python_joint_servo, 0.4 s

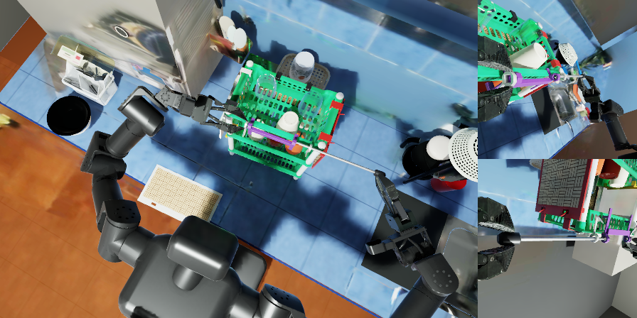R joints -21 -74 10 -71 38 -64 -30, 508 -368 492, 61 77 18, -26 -2 97, 20. L joints -40 47 -11 -120 29 32 -66, 468 82 495, 23 -92 -33, -90 -6 -44, 23. Camera 124 -81 1435, 24 12 -96, 46 -89 0
right.servo_j([-0.374, -1.295, 0.183, -1.231, 0.658, -1.115, -0.527])
right.gripper.move(0.020)
left.servo_j([-0.704, 0.816, -0.191, -2.095, 0.499, 0.566, -1.157])
left.gripper.move(0.023)

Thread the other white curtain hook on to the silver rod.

right.servo_j([-0.304, -1.315, 0.156, -1.301, 0.623, -1.059, -0.516])
right.gripper.move(0.000)
left.servo_j([-0.705, 0.815, -0.192, -2.096, 0.498, 0.567, -1.156])
left.gripper.move(0.000)
